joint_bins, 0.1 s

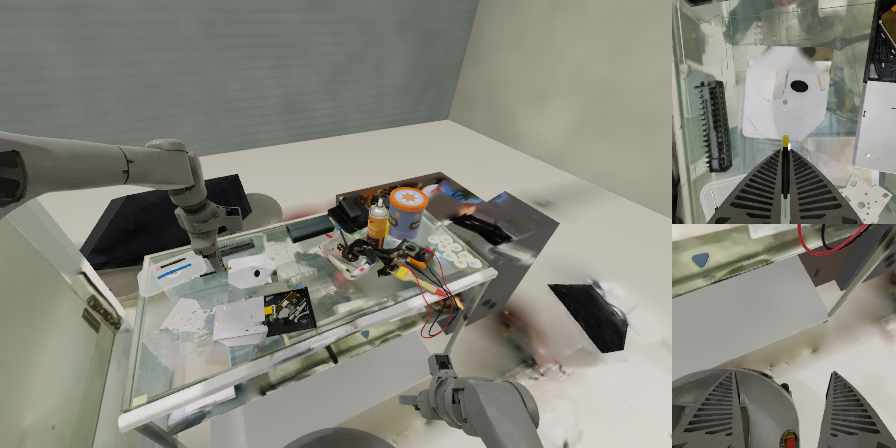R joints -75 0 0 -113 0 -69 0, 331 -226 -191, 33 0 -95, 0 -100 0, 119. L joints -40 50 115 -78 -30 42 -51, 589 360 52, 9 4 -100, -93 -35 -9, 6. Base. Camera 52 24 655, 78 0 -63, 0 -100 1

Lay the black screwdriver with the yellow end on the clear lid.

128 128 128 128 128 128 128 253 135 131 121 141 131 127 126 0 128 128 128
